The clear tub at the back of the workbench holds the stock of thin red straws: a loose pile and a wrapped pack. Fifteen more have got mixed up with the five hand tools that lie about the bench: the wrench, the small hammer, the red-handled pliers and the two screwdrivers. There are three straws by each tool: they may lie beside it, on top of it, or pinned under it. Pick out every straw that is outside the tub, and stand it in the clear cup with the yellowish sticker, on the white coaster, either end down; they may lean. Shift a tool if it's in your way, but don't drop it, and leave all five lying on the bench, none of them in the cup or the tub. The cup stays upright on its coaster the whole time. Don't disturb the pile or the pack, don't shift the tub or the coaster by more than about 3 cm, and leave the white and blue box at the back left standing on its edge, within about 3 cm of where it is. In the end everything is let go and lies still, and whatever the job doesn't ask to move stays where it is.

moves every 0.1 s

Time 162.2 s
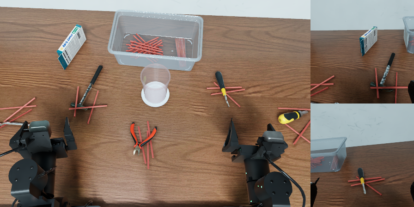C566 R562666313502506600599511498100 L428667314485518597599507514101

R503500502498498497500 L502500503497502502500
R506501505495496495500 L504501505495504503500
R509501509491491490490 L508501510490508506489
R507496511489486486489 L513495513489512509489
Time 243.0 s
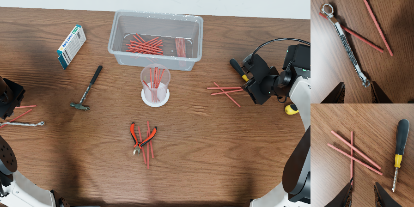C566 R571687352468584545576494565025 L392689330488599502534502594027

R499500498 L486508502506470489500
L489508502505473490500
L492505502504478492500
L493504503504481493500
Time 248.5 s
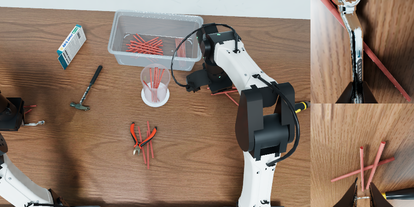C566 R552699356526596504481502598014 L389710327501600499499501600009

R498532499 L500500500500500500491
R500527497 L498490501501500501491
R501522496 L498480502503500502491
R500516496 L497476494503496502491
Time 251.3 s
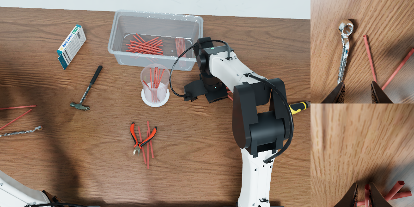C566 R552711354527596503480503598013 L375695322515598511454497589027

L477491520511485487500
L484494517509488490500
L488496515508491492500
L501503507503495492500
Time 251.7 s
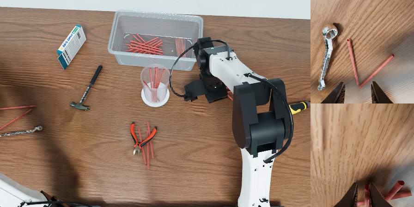C566 R552711354527596503480503598013 L370694325523595520443497582027

L510508500500497492500
L509507500500499494500
L507506500500500496500
L505505501500500497500
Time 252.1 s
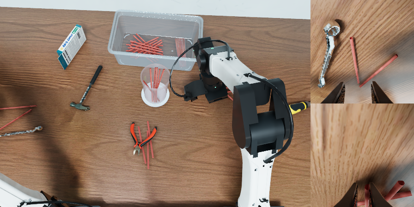C566 R552711354527596503480503598013 L371695325526595520441499581027

L505504500500500497500
L504504501500500497500
L504504501
L503504501
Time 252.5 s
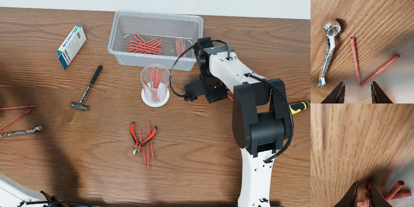C566 R552711354527596503480503598013 L371696325527594520441500581027

L503502500
L502501500
hold
hold
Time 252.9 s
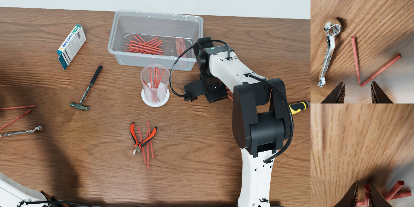C566 R552711354527596503480503598013 L372696325528594520441500581027

hold
R500502500501501500486
R500503500501501500486
R501503496
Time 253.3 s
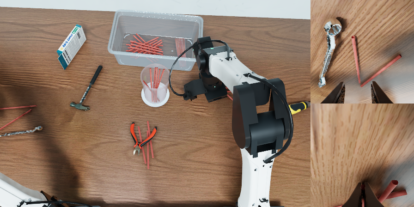C566 R552711355528596505481500598004 L372696325528594520441501581027

R501503496
R501503495
R501503495
R499480504502501502497
R497458513506501503497
R496444514507501503497
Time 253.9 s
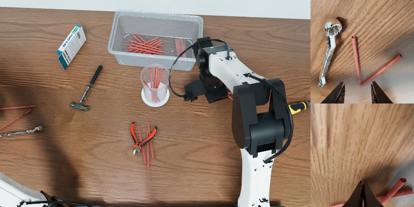C566 R552709354529596502481504598003 L372696325528594520441501581027

R494433520510501505497
R490427516510504511497
R485425514510507517497
R476429511509511523497
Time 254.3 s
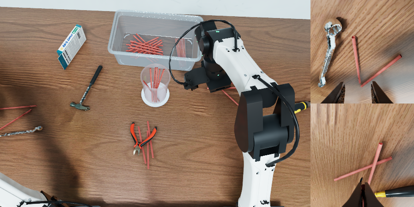C566 R549693355522597503484501599003 L372696325528594520441501581027

R470433508507513527497
R461437506505516531497
R453438506504518534497
R445442506504519536497
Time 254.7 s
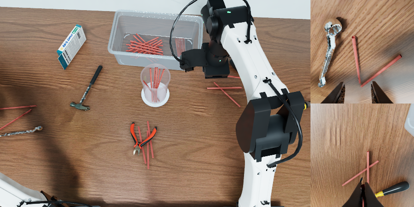C566 R539677357497600504499496600003 L372696325528594520441501581027

R440448505501519536497
R436451504500519537497
R432451505500519537497
R427452503499519537497
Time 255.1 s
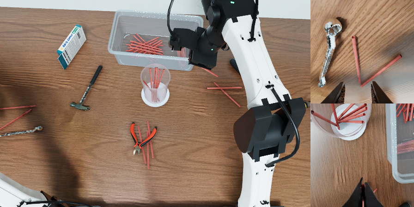C566 R522664360467594511520496598003 L372696325528594520441501581027

R426450504499519538497
R430451501499518536497
R437452495497516534497
R444455490496514530497
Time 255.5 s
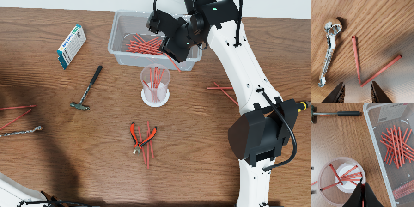C566 R500657366443579523537500593003 L372696325528594520441501581027

R448457490496513528497
R459464489496511523497
R469470488495509519497
R484473489496506513497
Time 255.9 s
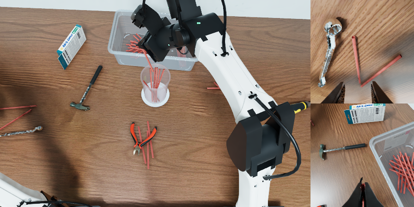C566 R487654366431567529547510588003 L372696325528594520441501581027

R494473490498503509497
R498471492501501507497
R499469493503500506497
R499469493504499506497
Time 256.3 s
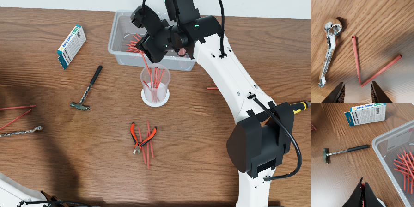C566 R486654365431566529549514586003 L372696325528594520441501581027

R499470493504498505497
R499474494504498504497
R499484497502499503497
R499493500
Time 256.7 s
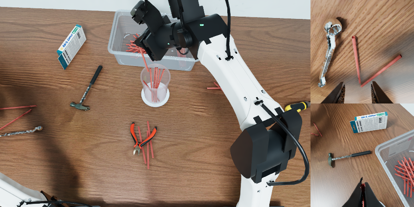C566 R486648364428562530548514587003 L372696325528594520441501581027

R499497501
R500498502
R500498502
R500498502
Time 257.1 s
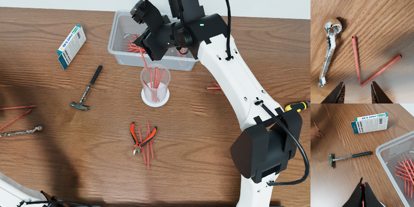C566 R485647364427562530547514587003 L372696325528594520441501581027

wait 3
R500502501
R500502501
R500502501
R501503501
R501503501
R500503500
R500503500
R500503500
R500503500
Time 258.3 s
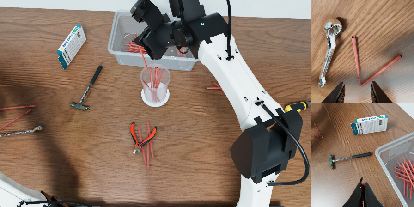C566 R485647364427561530547513587003 L372696325528594520441501581027

R504506497501500500497 L499508498500499500488
R507510493503500501497 L499516497500497500488
R511527487 L499525497500496500495
R513536483 L497528498500495500500
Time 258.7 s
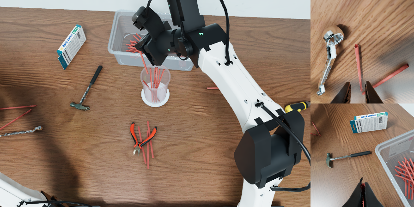C566 R486653362426560532547512587003 L373702324528594520440501580016

R515544483 L498525497500496500500
R517549484 L499520497500497500500
R516543485 L499515497
R514534485 L499513497
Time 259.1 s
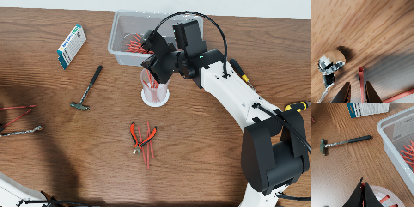C566 R490670358427561532548513587003 L374709323528594520439502579016

R510527488500498499497 L498508498
R508525490499498499497 L497504498
R505516493 L496501500
R504510494 L496501500
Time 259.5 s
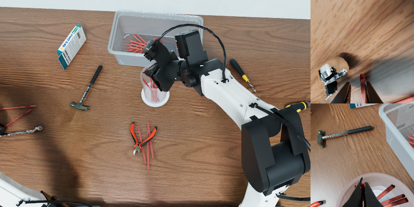C566 R492676357427561531548513587003 L374710323529594520439502579016

R503507496 L496501500
R503506496 L496501500
R503506496 L496501500
R503506496 L497501499
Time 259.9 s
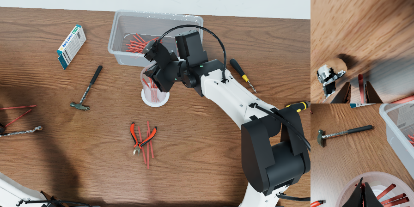C566 R492677356427562530548514587003 L374710323529593521438501578016

R503505497 L498501499
R502502498
R501501498
hold
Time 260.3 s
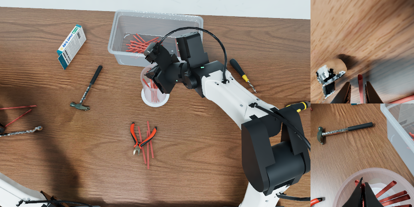C566 R493678356427562530547513587003 L374710323529593521438501578016

hold
hold
hold
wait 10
R500499500500500500514 L499501499499500500484
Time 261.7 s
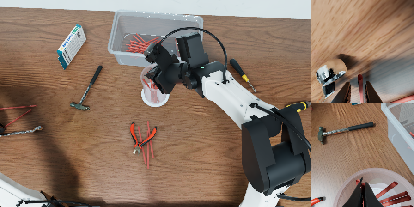C566 R493678355427562530547513587005 L373710324528593522438500578010

R500499500500500500513 L499501499500500500484
R499475504504500501509 L501501498
R498451509507501503500 L501501498
R513444512506504503500 L501501498
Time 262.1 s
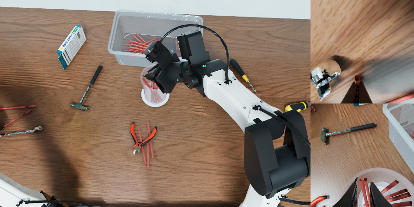C566 R493673355427562530547513587015 L373710324528593523437500578003

R529445516503507504500 L501501498
R540466514496512503500 L493482504501500503498
R539483514492514503500 L485463509503500506498
R531498510488516503500 L484451511504500507498
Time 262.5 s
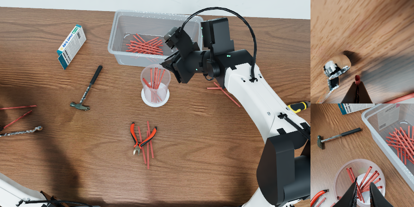C566 R506664358430562536557519580015 L373708323529594520438503578002

R527504507486516503500 L484443514507500508498
R524509504484518502500 L498436514507504510498
R524515502482519501500 L507428517508507514498
R525520501480521501500 L523427523509514519498
